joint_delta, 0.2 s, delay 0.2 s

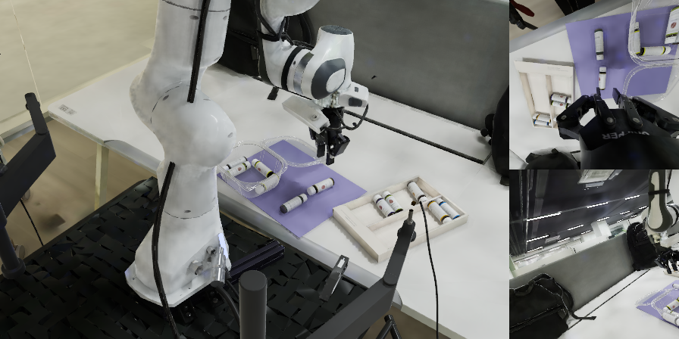R joints -18 14 9 -148 -8 162 18, 436 -64 111, 1 -2 -100, 35 94 -1, 34. Camera -540 -563 917, 63 47 -62, 60 -80 0

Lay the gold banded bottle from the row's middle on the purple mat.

R481464521485541479454501
